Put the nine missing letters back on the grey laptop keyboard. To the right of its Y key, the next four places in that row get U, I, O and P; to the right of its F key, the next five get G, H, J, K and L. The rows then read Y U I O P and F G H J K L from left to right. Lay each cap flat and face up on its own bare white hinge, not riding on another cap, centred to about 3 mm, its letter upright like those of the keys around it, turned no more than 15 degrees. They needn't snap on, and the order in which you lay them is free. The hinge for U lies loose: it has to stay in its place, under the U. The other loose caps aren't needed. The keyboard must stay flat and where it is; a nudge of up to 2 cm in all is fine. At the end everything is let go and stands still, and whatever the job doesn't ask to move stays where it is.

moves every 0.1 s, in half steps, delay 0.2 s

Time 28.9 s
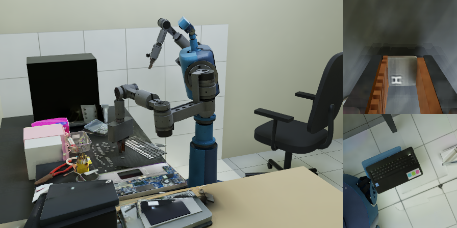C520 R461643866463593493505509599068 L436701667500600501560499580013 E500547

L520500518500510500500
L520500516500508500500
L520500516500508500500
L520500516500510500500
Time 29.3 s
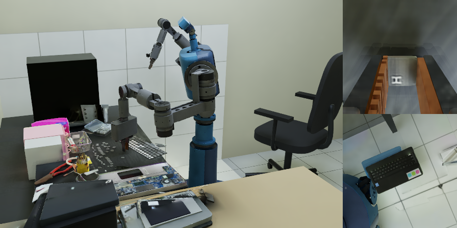C520 R461643866463593493505509599068 L440701670500600501566499576013 E500547

L520500516500510498500
L530484526500508498500
L540468536500508500500
L550458544500510500500
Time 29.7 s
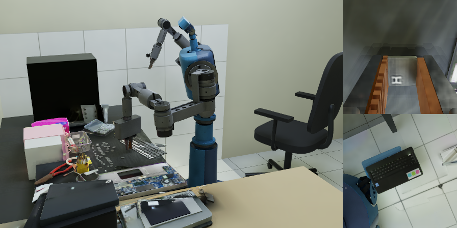C520 R461643866463593493505509599068 L445700674501600500570499571013 E500547

L558452550500510500500
L552458544500510500500
L544464538500510500500
L524480520
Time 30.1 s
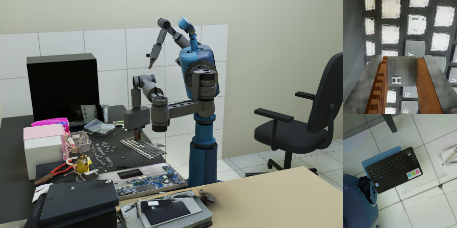C520 R461643866463593493505509599068 L456692683501600500575499566013 E500547

L506496504
hold
hold
L500512500
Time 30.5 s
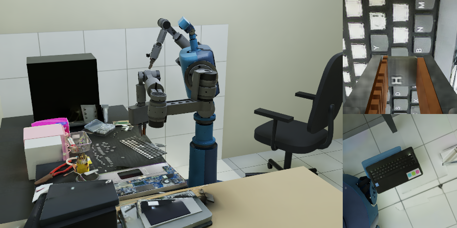C520 R461643866463593493505509599068 L460688687501600500577499564013 E500547

L500524500
L500528500
L500526502
L500526502
L500528500
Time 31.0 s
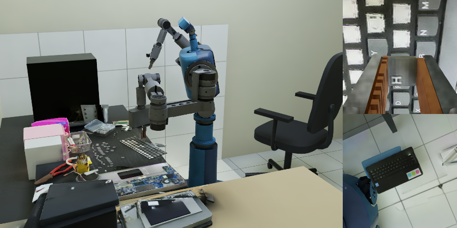C520 R461643866463593493505509599068 L460692687501600500577499564013 E500547

L500530500
L500528500
L500520500
L500516500
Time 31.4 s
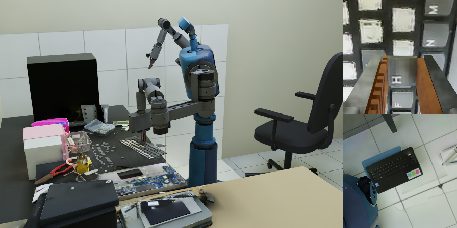C520 R461643866463593493505509599068 L460698687501600500577499564013 E500547

L500516500
L502514502
L502508502
L500502500498500502514
